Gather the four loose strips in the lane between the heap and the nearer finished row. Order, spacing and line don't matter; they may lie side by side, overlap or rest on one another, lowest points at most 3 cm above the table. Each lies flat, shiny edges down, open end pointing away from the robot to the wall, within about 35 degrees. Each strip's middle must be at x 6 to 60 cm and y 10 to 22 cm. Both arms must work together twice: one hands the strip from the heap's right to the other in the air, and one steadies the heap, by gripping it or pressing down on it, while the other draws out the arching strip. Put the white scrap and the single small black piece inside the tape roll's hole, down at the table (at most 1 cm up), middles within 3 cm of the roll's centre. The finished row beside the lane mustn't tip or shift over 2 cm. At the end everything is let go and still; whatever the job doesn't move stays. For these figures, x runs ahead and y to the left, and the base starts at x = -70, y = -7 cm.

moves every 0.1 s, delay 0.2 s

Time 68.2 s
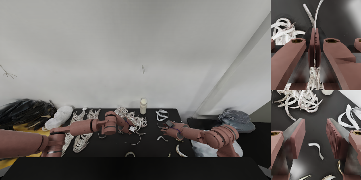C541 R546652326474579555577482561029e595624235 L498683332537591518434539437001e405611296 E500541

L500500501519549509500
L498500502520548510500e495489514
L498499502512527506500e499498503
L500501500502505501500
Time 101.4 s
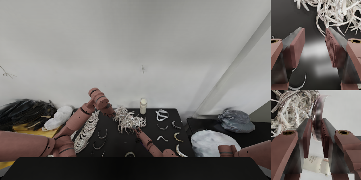C541 R495675335446534577480406527012e600624258 L455664349507598519599495487028e416612289 E500541

L527498494497491498500e507489512
L527498493497489499500e508488512
L526498492497488499500e509487513
L523499491497488500500e508487513
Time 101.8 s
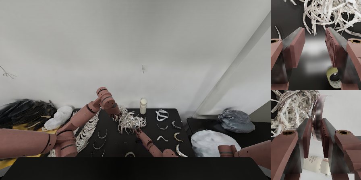C541 R495675335446534577480406527012e600624258 L468663346507599515600492505028e419607294 E500541

L520500490496487501500e509485513
L517500491497486501500e509485512
L514499492498486502500e508486511
L510500492498486503500e509485510
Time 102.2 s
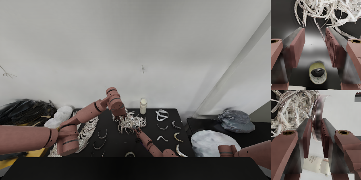C541 R495675335446534577480406527012e600624258 L476663342504599511596494526028e423602299 E500541

L508500494498486503500e508486509
L505501495499487503500e507487508
L503500496500488503500e505489507
L502500497500489503500e505490505
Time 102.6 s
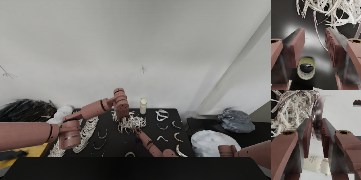C541 R495675335446534577480406527012e600624258 L479664339498600509590498544028e426597302 E500541

L501500498500491502500e504492504
L500500499500494501500e502495503
L500500499500496501500e501497502
L500500500e501499501
